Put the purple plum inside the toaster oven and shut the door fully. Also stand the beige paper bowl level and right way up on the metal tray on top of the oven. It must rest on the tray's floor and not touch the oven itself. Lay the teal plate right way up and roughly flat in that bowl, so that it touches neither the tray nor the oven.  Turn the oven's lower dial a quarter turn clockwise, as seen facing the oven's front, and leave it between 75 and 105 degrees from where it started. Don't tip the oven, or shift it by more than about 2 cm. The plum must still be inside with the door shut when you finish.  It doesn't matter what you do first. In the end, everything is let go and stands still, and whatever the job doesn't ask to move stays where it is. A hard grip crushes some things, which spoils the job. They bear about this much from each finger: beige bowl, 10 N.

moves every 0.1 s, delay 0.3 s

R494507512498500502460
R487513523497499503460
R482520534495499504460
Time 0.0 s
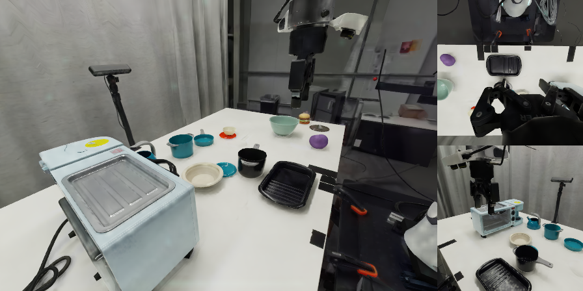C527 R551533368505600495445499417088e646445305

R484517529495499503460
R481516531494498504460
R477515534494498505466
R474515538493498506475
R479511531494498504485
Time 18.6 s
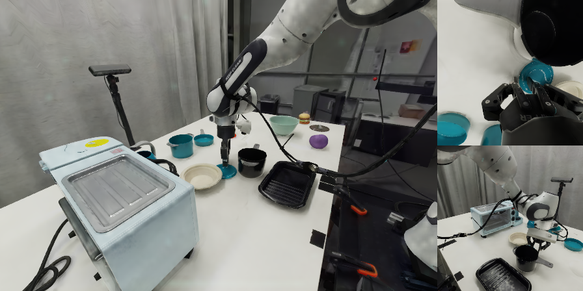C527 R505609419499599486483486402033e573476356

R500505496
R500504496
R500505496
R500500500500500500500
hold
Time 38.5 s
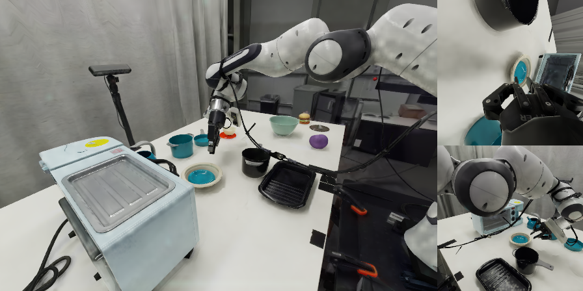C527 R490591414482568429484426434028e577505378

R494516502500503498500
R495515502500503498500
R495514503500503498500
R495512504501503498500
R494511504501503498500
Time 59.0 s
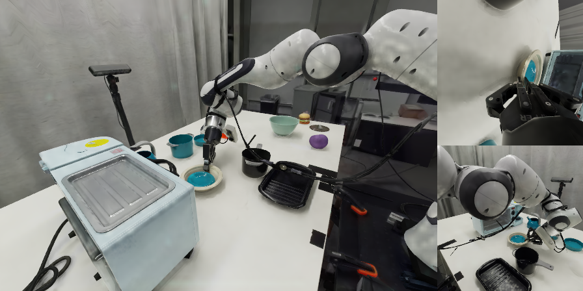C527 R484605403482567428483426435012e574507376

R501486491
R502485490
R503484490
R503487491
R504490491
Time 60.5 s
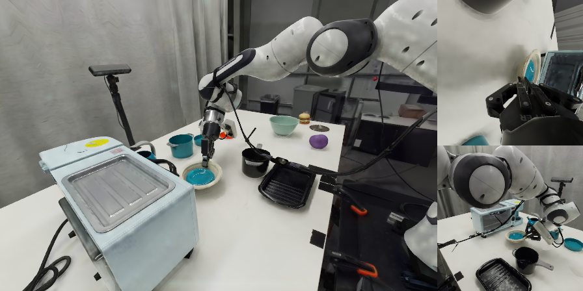C527 R484598400483568428482426435012e574501374

R498500502
R498500502
R498500502
R498500501
hold
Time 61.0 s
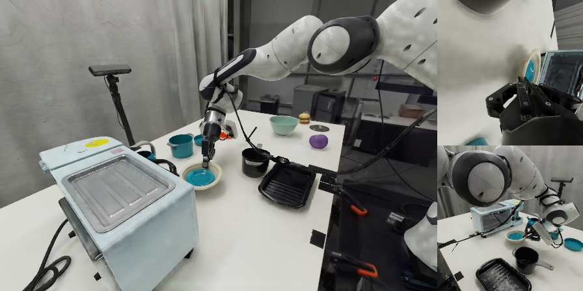C527 R484599400482567428482426435012e574500374

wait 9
R500502500
R500502500
R501486498499503500500
R502469497499506500500
R503454495499509500500
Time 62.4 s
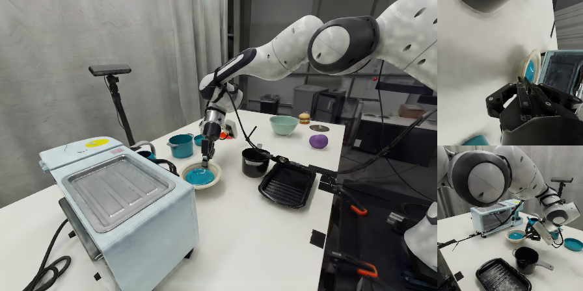C527 R484598400481567428483426435012e574499374

R508442493499511499500
R512437490499512499500
R515437487499512498500
R517439485499512498500
R517442483499512498500
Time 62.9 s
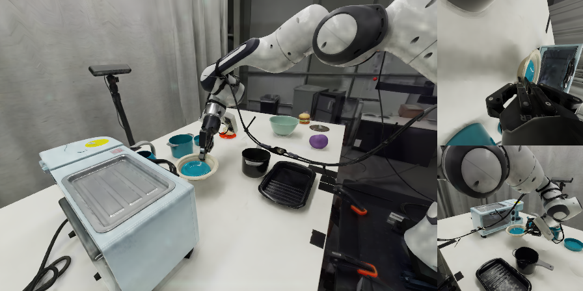C527 R481588401475566429480425437012e576493373

R517444482499513498500
R517445482498513498500
R517445482498513498500
R517445482498513498500
R514447477499514498500
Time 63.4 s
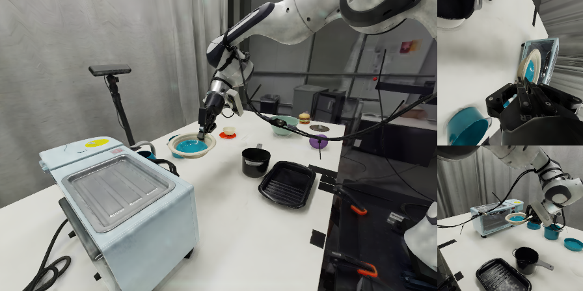C527 R482566400465565432474424441012e583476367

R511450472499515498500
R505457461499516497500
R500464452499517497500
R496477446500516497500
R495489444500515497500
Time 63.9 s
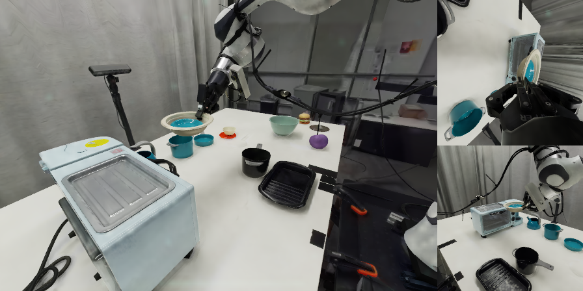C527 R482546396455563436466422447012e591463358

R499497452500513497500
R500503454500512497500
R499505456500512497500
R500505462500511497500
R498505459501511497500
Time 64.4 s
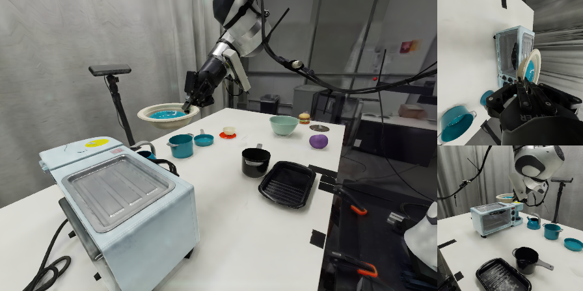C527 R474537380446562443459422454012e596454346

R497504457501512497500
R499504462501511497500
R499504459501511497500
R498504459501511497500
R500504464501510497500
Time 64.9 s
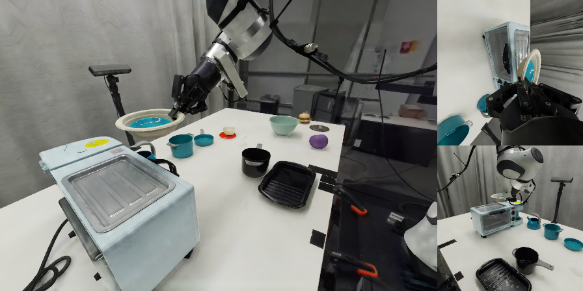C527 R467538366440562449454421459012e598450338

R499505462501510497500
R497505461501511497500
R500505466501510498500
R499505464501510498500
R500506466501510498500
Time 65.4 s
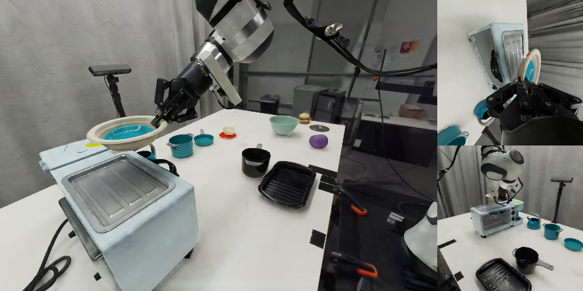C527 R460538352436562455449422464012e598449332

R500506469501510497500
R505505478501508497500
R507511486501506497500
R509516493501505498500
R510520496501505498500
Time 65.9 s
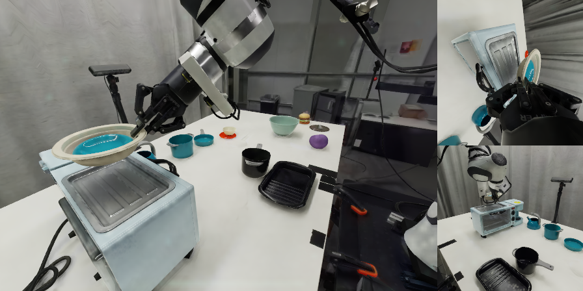C527 R454539339432562462446422469012e596449328

R510519497501503498500
R510519498502502498500
R510517499503501499500
R510517500503501499500
R510517500503501499500
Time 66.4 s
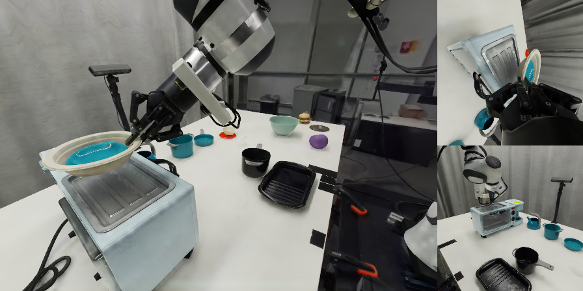C527 R453542335431562464444422473012e595449328

R510517500503501499500
R510516500503501499500
R510512500503501499500
R510509500
R510507501
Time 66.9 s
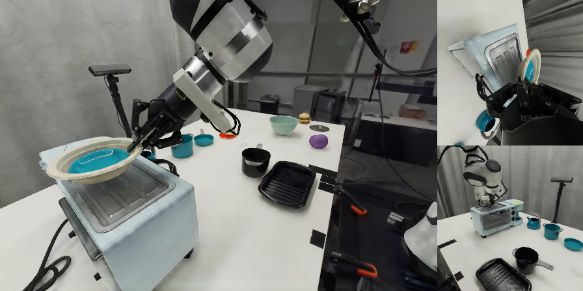C527 R453546335431562464444422473012e593450328

R510506500
R510506500
R510505500
R509503499
R507500500
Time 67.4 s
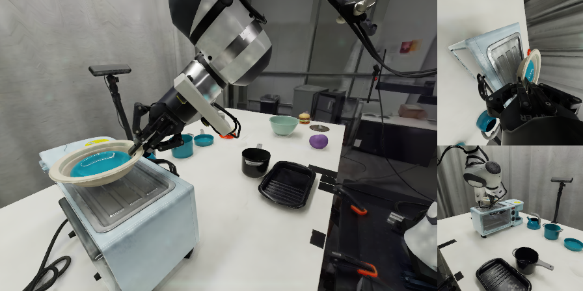C527 R453547335430563465443422473012e593450329

R505497500
R503496500
R502497500
hold
hold
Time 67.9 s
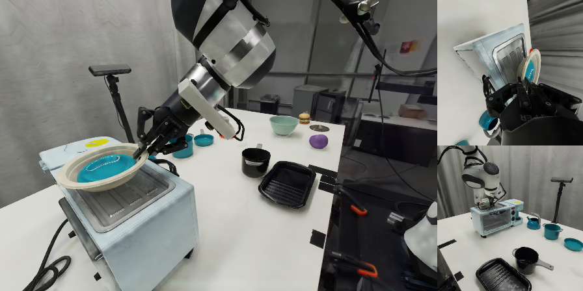C527 R455549335431564466443423472012e593450328

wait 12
R498504500500500499500
R498509500500500498500
R497512500501500497500
R497513500501500497500
R496511501502500497500
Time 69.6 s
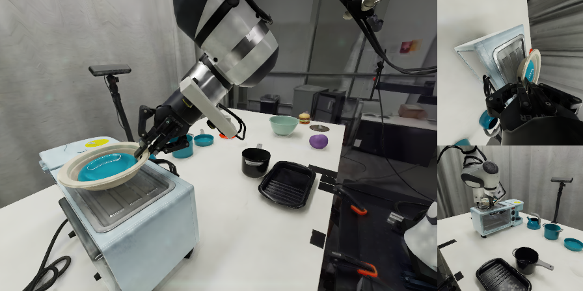C527 R456549335431564466443423472012e594449328

R496509501502500497500
R495508501502500498500
R494507501
R494507502
R494506502
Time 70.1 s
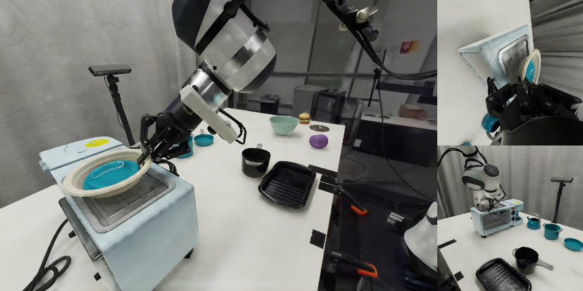C527 R457553335433566466441425472012e593450329

R493506502
R493504502
R493503502
R493501501503500500500
R493501501503500500500
